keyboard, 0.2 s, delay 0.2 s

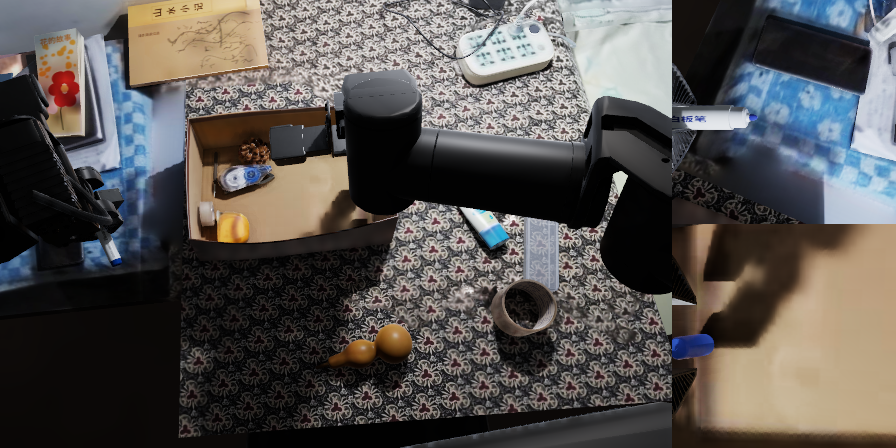R 47 787 334, 4 100 5, -8 -5 100, 43. L -307 655 213, -20 97 13, 88 12 47, 15. Camera 842, 0 95 31, 100 0 0

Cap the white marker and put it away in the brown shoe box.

R> f5 w1 L> x15
